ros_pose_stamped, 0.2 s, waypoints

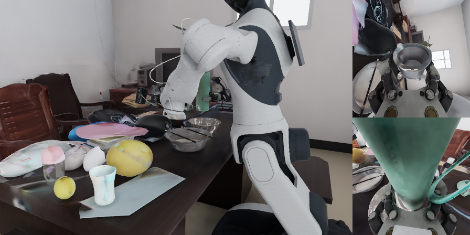R 329 -250 191, 81 58 -6, 58 -82 -1, 89. L 364 192 283, 72 -69 -7, -9 -19 98, 71. Camera -256 1226 493, 44 -86 -26, -89 -46 0
right_pose: {position: {x: 0.3292, y: -0.2495, z: 0.1914}, orientation: {x: -0.696, y: -0.219, z: -0.651, w: 0.210}}
right_gripper: {position: 0.0886}
left_pose: {position: {x: 0.3639, y: 0.1921, z: 0.2832}, orientation: {x: 0.699, y: 0.215, z: 0.329, w: 0.598}}
left_gripper: {position: 0.0712}

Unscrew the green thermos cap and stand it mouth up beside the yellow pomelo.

right_pose: {position: {x: 0.3254, y: -0.2713, z: 0.1873}, orientation: {x: -0.698, y: -0.220, z: -0.650, w: 0.204}}
right_gripper: {position: 0.0485}
left_pose: {position: {x: 0.3543, y: 0.2116, z: 0.2563}, orientation: {x: 0.724, y: 0.172, z: 0.372, w: 0.555}}
left_gripper: {position: 0.0307}
